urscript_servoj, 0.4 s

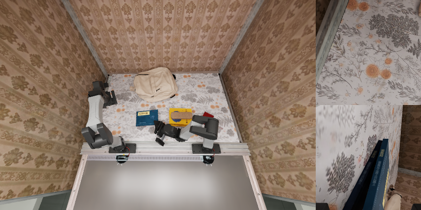R joints 72 104 25 54 8 -89, 190 57 46, 41 81 -42, 15 39 91, 33. L joints 17 79 72 -57 -1 -2, 274 390 167, 41 14 -90, 32 -95 0, 73. Camera -171 4 956, 50 4 -87, 1 -100 -4
servoj([1.2514, 1.8149, 0.4425, 0.9359, 0.1402, -1.5528]) # right
rq_move(140) # right
servoj([0.2954, 1.3816, 1.2575, -1.0015, -0.0114, -0.0302]) # left
rq_move(4) # left

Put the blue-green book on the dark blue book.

servoj([1.2580, 1.6962, 0.3614, 0.8333, 0.1477, -1.4919]) # right
rq_move(134) # right
